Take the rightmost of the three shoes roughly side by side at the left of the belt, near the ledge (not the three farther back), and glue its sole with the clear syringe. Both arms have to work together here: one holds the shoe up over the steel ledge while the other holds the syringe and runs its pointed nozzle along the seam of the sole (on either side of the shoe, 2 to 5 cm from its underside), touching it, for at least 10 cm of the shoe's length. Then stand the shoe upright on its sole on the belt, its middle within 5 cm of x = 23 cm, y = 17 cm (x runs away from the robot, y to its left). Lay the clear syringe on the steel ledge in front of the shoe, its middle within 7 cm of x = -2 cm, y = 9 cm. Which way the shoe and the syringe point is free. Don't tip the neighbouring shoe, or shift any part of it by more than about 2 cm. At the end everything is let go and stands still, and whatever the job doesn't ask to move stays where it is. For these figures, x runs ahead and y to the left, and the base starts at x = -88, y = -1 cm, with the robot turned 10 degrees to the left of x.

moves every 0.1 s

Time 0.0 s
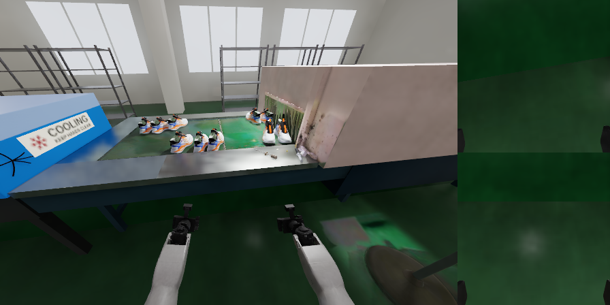C533 R584690364501563578599490506089e583657213 L440688363486561578598517504089e456657212 E500533

R500493500e500493500 L500493500e500493500
R501486501e499486500 L499485501e499486501
R500480501e499480500 L499478501e499480501
R500478500e500478500 L500476501e499478501
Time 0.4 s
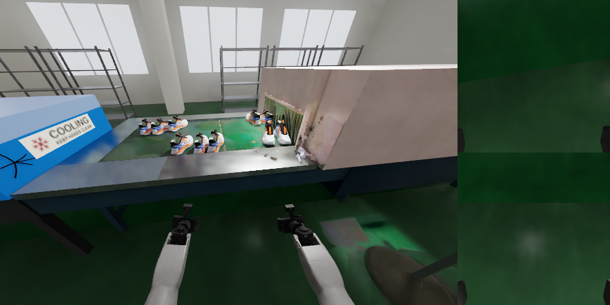C533 R584691364501563578599490506089e583658213 L440688363486561578598517504089e456657212 E500533

R500477500e500477500 L500476501e499477501
R500477501e499477500 L500476501e499477501
R500477501e499477501 L499476501e499477501
R500477500e499477500 L499476501e499477501
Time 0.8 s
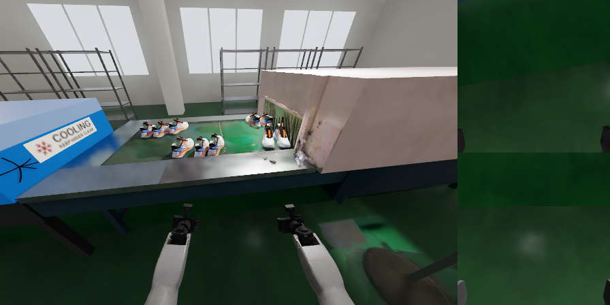C533 R584691364501563578599490506089e583658213 L440688363486561578598517504089e456657212 E500533

R500477500e500477500 L500476501e499477501
R499477501e500477500 L499476501e499477501
R499477501e499477501 L500476501e499477501
R500477500e500477500 L499476501e499477501
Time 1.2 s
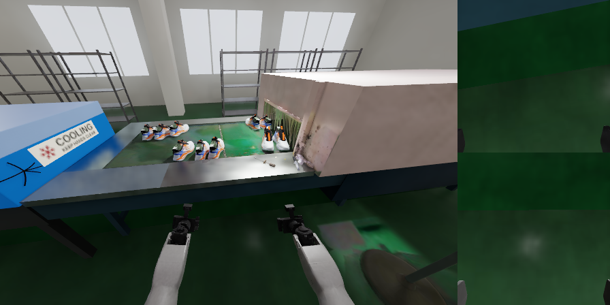C533 R584691364501563578599490506089e583658213 L440688363486561578598517504089e456657212 E500533

R500477500e499477500 L500476501e499477501
R500477501e499477500 L499476501e499477501
R500477501e499477501 L500476501e499477501
R500477501e500477500 L499476501e499477501
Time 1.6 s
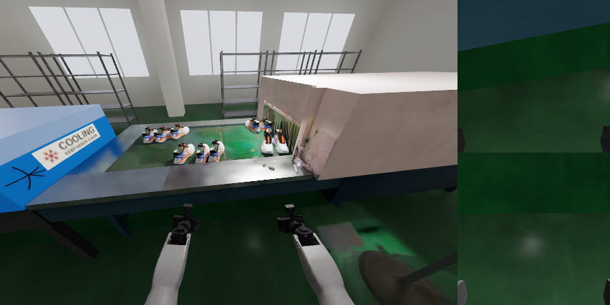C533 R584691364501563578599490506089e583658213 L440688363486561578598517504089e456657212 E500533

R500477500e500477500 L499476501e499477501
R500477500e499478500 L500476501e499477500
R500477501e499478500 L499476501e499477501
R500477501e500477500 L500476501e499477501
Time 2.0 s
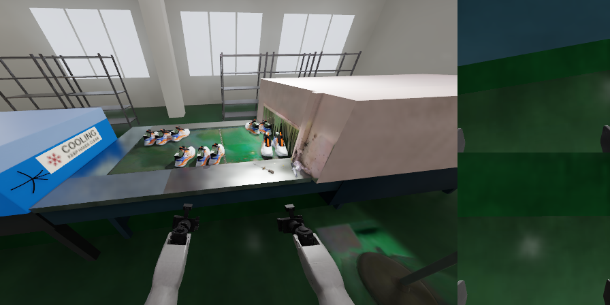C533 R584691364501563578599490506089e583658213 L440688363486561578598517504089e456657212 E500533

R500477500e500477500 L500476501e499477501
R500477500e499477500 L500476501e499477501
R500477501e499477500 L499476501e499477501
R500477501e500477501 L499476501e499477501
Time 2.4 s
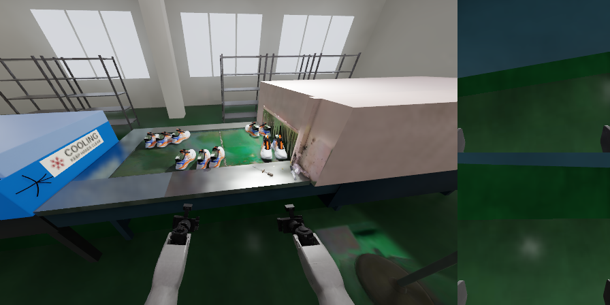C533 R584691364501563578599490506089e583658213 L440688363486561578598517504089e456657212 E500533

R500477501e500477500 L500476501e499477501
R500477500e499477500 L500476501e500477500
R500477500e499477500 L500476501e500477500
R499477500e499478500 L500477500e499477500
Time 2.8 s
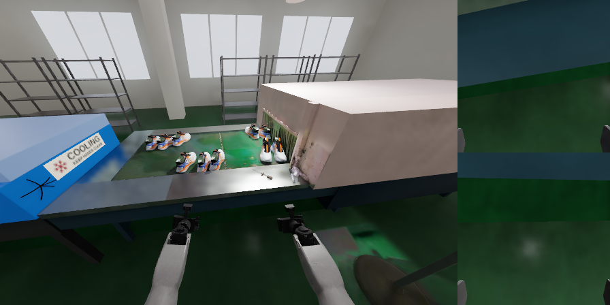C533 R584691364501563578599490506089e583658213 L440688363486561578598517504089e456657212 E500533

R499477501e500478501 L500477500e499478500
R500477501e500478501 L499476501e499477500
R500477501e499477500 L499476501e500477501
R500477500e500477500 L500476501e500477500
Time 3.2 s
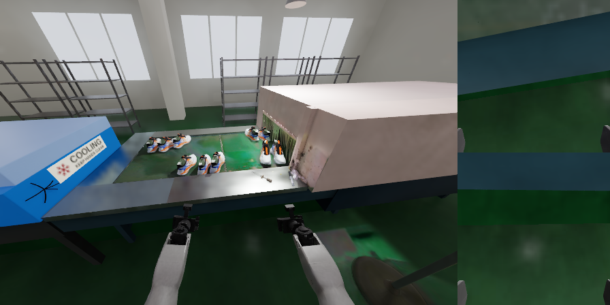C533 R584690364501563578599490506089e583658213 L440688363486561578598517504089e456657212 E500533

R500477500e499477500 L500476501e500477500
R501477500e499477500 L500476501e499477500
R500477501e499477501 L500477500e499477500
R499477501e500477501 L499477500e499477500
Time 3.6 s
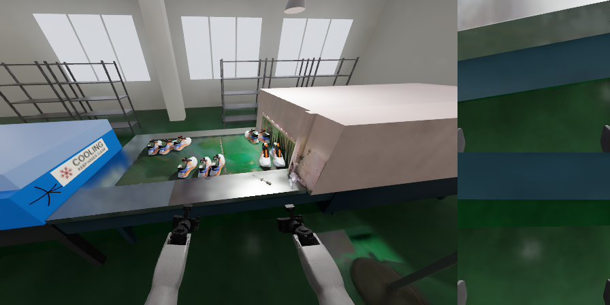C533 R584690364501563578599490506089e583658213 L440688363486561578598517504089e456657212 E500533

R500477501e500477500 L499476500e500477500
R500477501e500477500 L500476501e500477501
R500477501e499477500 L499476501e499477501
R500477500e499477500 L500476501e499477500
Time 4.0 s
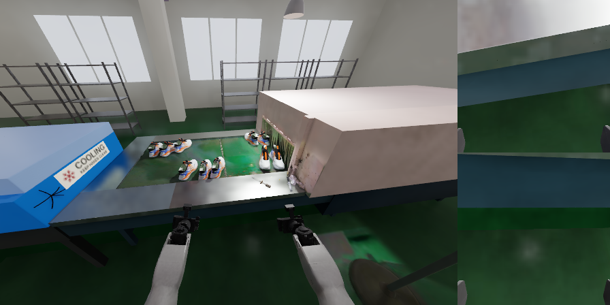C533 R584690364501563578599490506089e583658213 L440688363486561578598517504089e456657212 E500533

R500476500e500477500 L500476501e499477500
R500477501e500477500 L499476501e499477500
R500477501e499478501 L499477500e500477500
R500477501e499478500 L500477500e500477500
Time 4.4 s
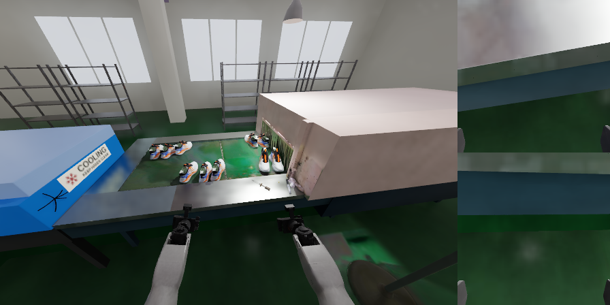C533 R584690364501563578599490506089e583658213 L440688363486561578598517504089e456657212 E500533

R500477500e500477500 L500477500e500477500
R500477500e500477500 L500476501e499477501
R500477500e499477500 L500476501e499477500
R500477501e499477501 L500477500e500477500
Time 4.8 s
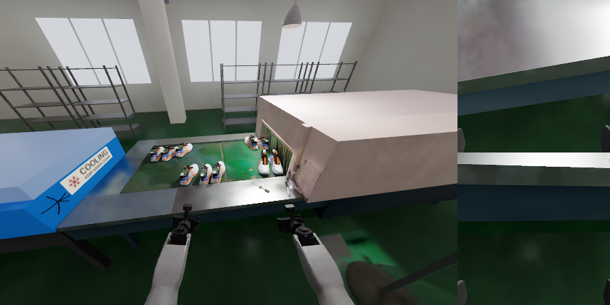C533 R584690364501563578599490506089e583658213 L440688363486561578598517504089e456657212 E500533

R500477501e499477501 L499477500e500477500
R500477501e500477500 L500477500e500477500
R500477500e500478500 L500477501e499477500
R500477500e499478500 L500477501e499477501
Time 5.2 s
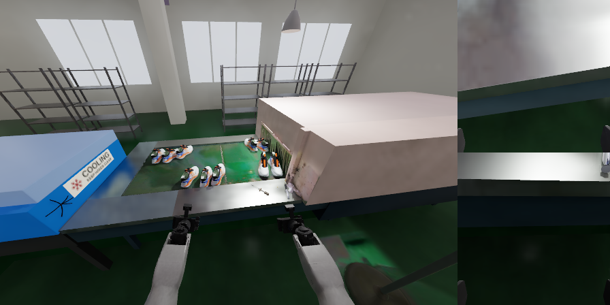C533 R584690364501563578599490506089e583658213 L440688363486561578598517504089e456657212 E500533

R500477501e499478500 L499477500e500477500
R499477501e499477501 L499477500e500477500
R499477500e500477500 L500477500e500477500
R500477500e500477500 L500476501e499477500
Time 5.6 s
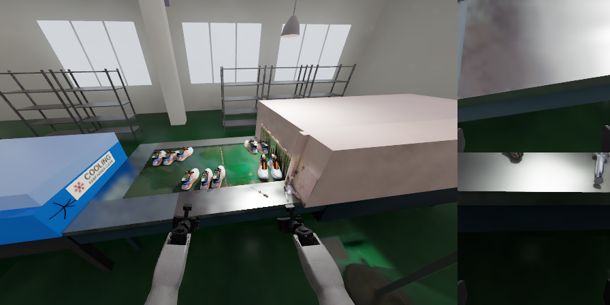C533 R584690364501563578599490506089e583658213 L440688363486561578598517504089e456658212 E500533

R500477501e499477500 L500477500e499477500
R500483501e499483501 L500483500e500483500
R500490501e499490500 L500490500e500490500
R500496500e500496500 L500495501e500496501
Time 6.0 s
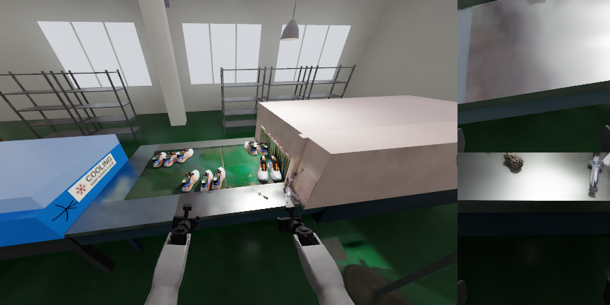C533 R584690365501562578599490506089e583658213 L440688363486561578598517504089e456657212 E500533

R500498500e500497500 L500497501e500497501
Re499498500 L500497501e500498500
Re499498501 L500497500e499498500
R499498501 L500498500
R500498501
L500498500
L500498500
hold
hold
hold
hold
L500498500
hold
hold
L500498501
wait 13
B505500500
B510500501
B515499501
B518499501
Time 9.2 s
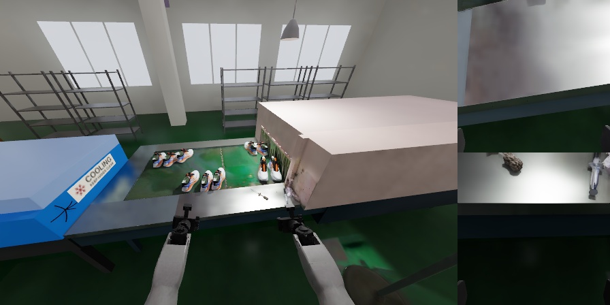C533 R584690365501562578599490506089e583658213 L440688363486561578598517504089e456657212 E500533

B519499501
B520499501
B520499501
B520498501
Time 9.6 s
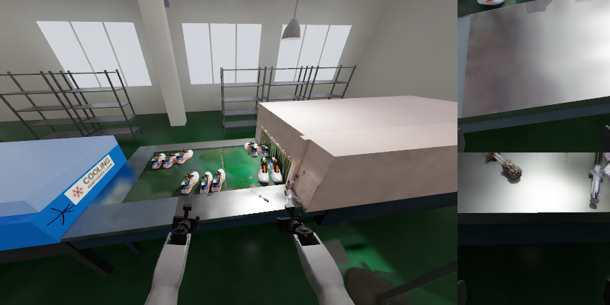C533 R584690365501562578599490506089e583658213 L440688363486561578598517504089e456657212 E500533

B520498500
B520498501
B520498501
B520498501
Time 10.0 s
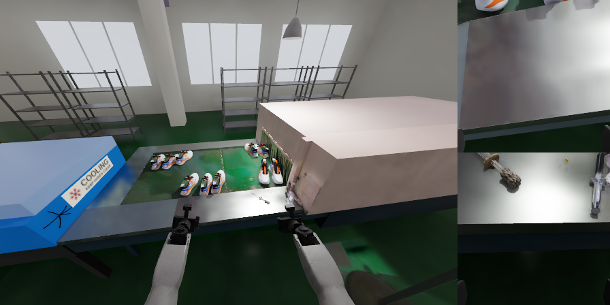C533 R584690365501562578599490506089e583658213 L440688363486561578598517504089e456657212 E500533

B520498501
B520498501
B520498501
B520499501
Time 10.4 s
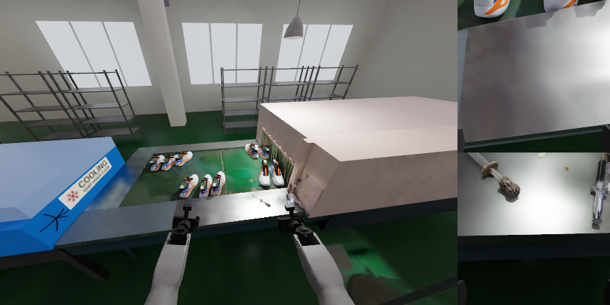C533 R584690365501562578599490506089e583658213 L440688363486561578598517504089e456657212 E500533

B520499501
B520499501
B520498501
B519498501
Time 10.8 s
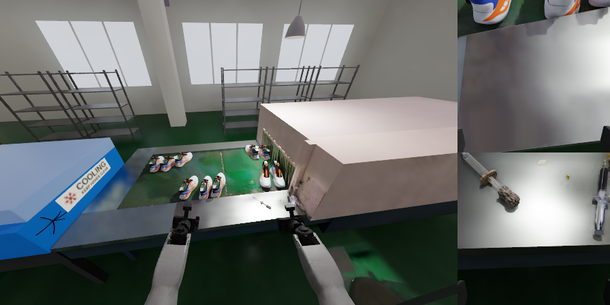C533 R584690365501562578599490506089e583658213 L440688363486561578598517504089e456657212 E500533

B519498502
B519498501
B520498501
B520498501
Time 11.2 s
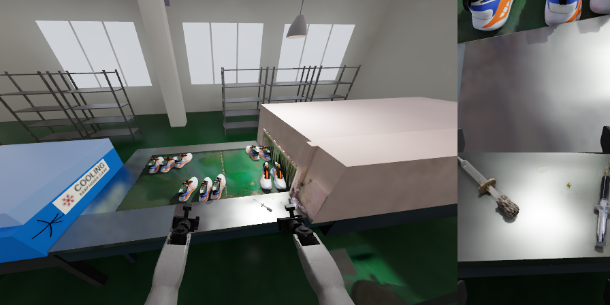C533 R584690365501562578599490506089e583658213 L440688363486561578598517504089e456657212 E500533

B520498501
B520499501
B520499501
B520499502
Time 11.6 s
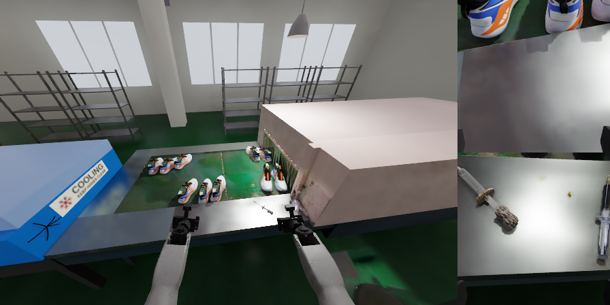C533 R584690365501562578599490506089e583658213 L440688363486561578598517504089e456657212 E500533

B520498502
B520498501
B520498501
B520498501
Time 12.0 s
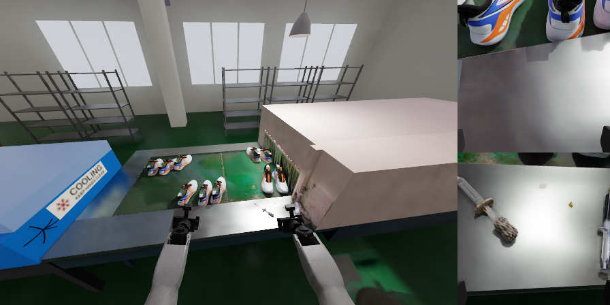C533 R584690365501562578599490506089e583658213 L440688363486561578598517504089e456657212 E500533

B520498501
B520498501
B520499501
B520499501
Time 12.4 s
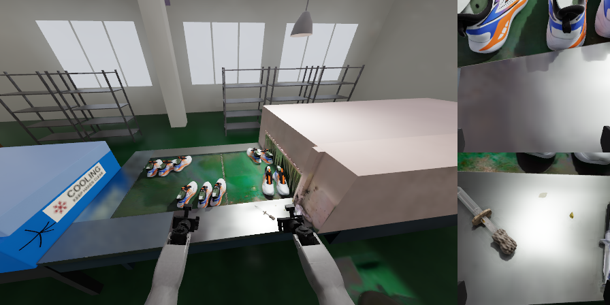C533 R584690365501562578599490506089e583658213 L440688363486561578598517504089e456657212 E500533

B520499501
B520498501
B520498501
B520498501
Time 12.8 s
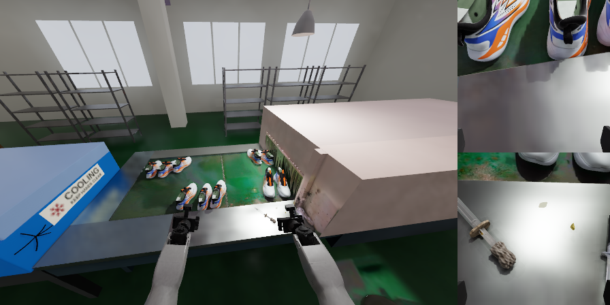C533 R584690365501562578599490506089e583658213 L440688363486561578598517504089e456657212 E500533

B520498502
B520499502
B519499501
B519499501
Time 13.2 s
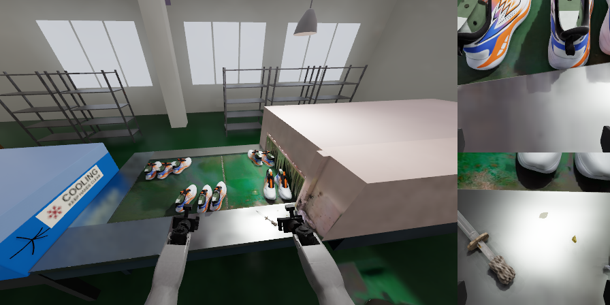C533 R584690365501562578599490506089e583658213 L440688363486561578598517504089e456657212 E500533

B519498501
B520498501
B520498501
B520498501
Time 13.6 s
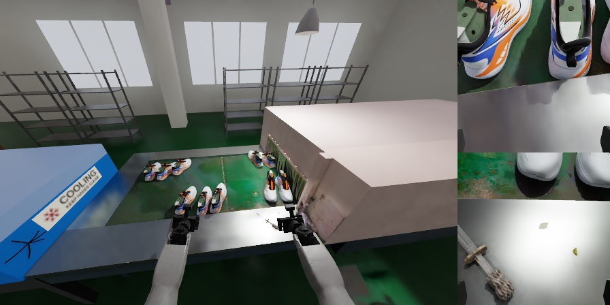C533 R584690365501562578599490506089e583658213 L440688363486561578598517504089e456657212 E500533

B520498501
B520498501
B520499501
B520499501
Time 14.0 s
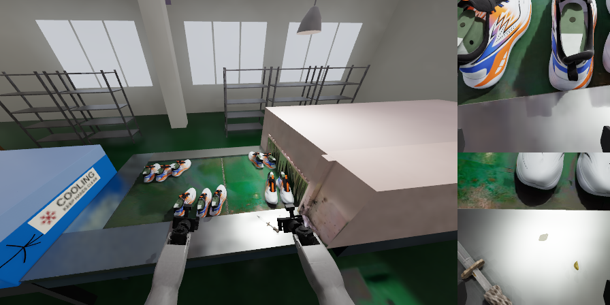C533 R584690365501562578599490506089e583658213 L440688363486561578598517504089e456657212 E500533

B520499502
B520499501
B520498501
B520498501
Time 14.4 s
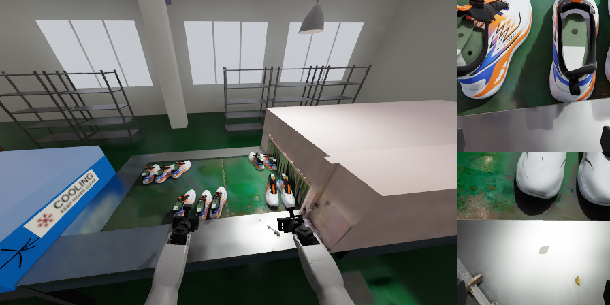C533 R584690365501562578599490506089e583658213 L440688363486561578598517504089e456657212 E500533

B520498501
B520498502
B520499501
B519499501
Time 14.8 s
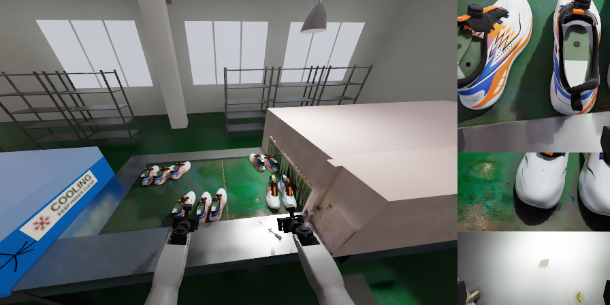C533 R584690365501562578599490506089e583658213 L440688363486561578598517504089e456657212 E500533

B519499501
B519498501
B520498501
B520498501
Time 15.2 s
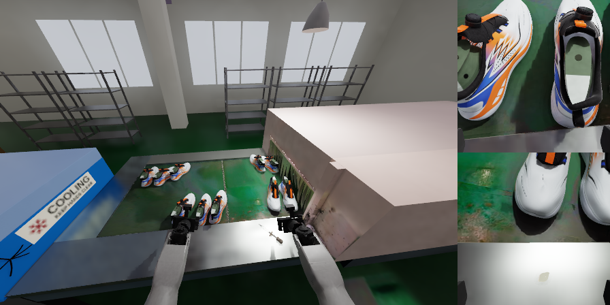C533 R584690365501562578599490506089e583658213 L440688363486561578598517504089e456657212 E500533

B520498501
B520499502
B520499501
B520499501
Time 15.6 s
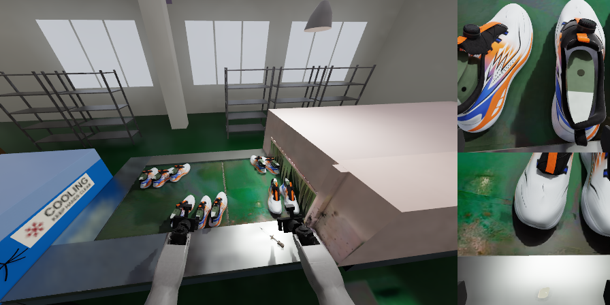C533 R584690365501562578599490506089e583658213 L440688363486561578598517504089e456657212 E500533

B520499501
B520498501
B520498502
B520498501
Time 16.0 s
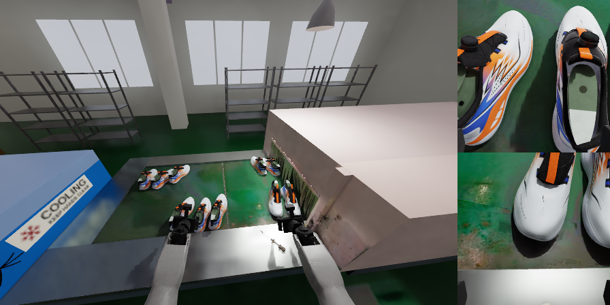C533 R584690365501562578599490506089e583658213 L440688363486561578598517504089e456657212 E500533

B520498501
B520499501
B520499501
B520499501
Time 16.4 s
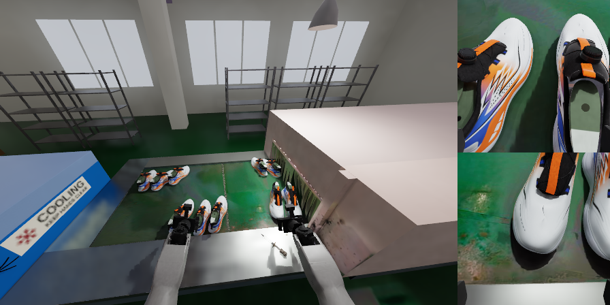C533 R584690365501562578599490506089e583658213 L440689363486561578598517504089e456657212 E500533

B519499501
B519499501
B519499502
B520499501
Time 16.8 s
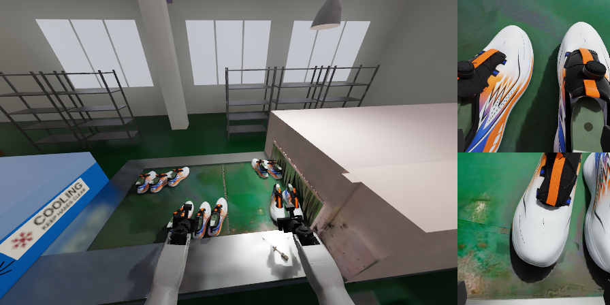C533 R584690365501562578599490506089e583658213 L440689363486561578598517504089e456657212 E500533

B520499501
B515499501
B510499501
B505499501
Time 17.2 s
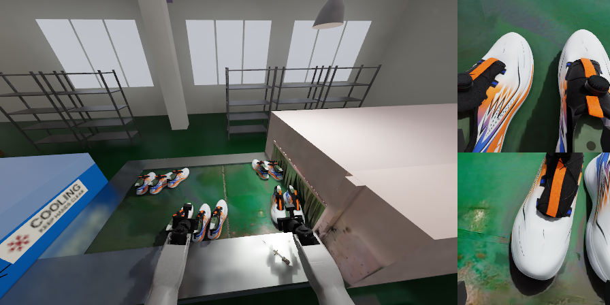C533 R584690365501562578599490506089e583658213 L440689363486561578598517504089e456657212 E500533

hold
hold
hold
R495502492499495500461 L511498501499501499500
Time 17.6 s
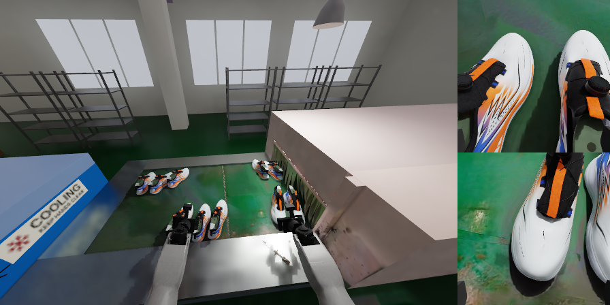C533 R583690365500563578599491507082e585657213 L440689363486562578598517503089e456657212 E500533

R491505484498490501461 L522498504498503498500
R490508476497486500475 L531498506497505496500
R491510471496484500495 L536496509497505495500
R491510471497483500500 L537494510497505496500
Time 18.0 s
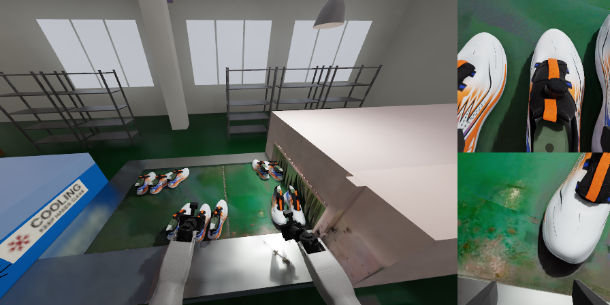C533 R577694356483566574596494528048e595656208 L451689365493565575599513497089e458657215 E500533

R490509473497483500500 L539496509496505496500
R494506480498488500500 L529497507497504496500
R493507480498488500500 L528497507497503496500
R489509477497486500500 L531498507496504496500
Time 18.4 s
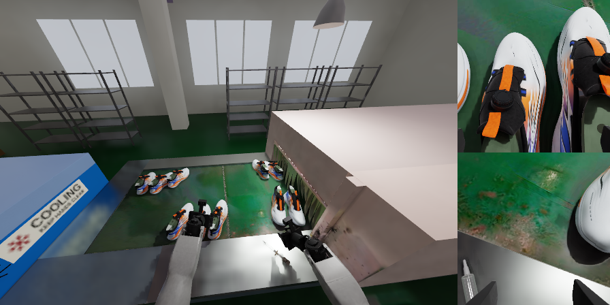C533 R573697347469568566589496546049e606653204 L463689367501569572599508491089e461657219 E500533

R491509480497488500500 L528498506497504497500
R496512482498490500500 L526502506498504497500
R494514484499489500500 L519507505498503497500
R492516482498490500500 L516510504498502497500
